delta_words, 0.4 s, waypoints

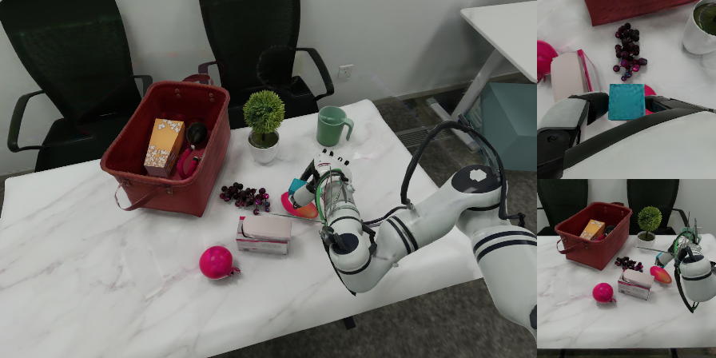R 68 630 426, -60 78 20, 39 7 92, 38, tips 2 57 160, 1 121 166, -5 87 92, -23 87 84, -42 90 82. Camera 764, -1 81 59, 100 1 0

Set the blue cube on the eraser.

R left 66 up 6 near 62 tipaway 3 ccw 7 close 38t500499500i500500500
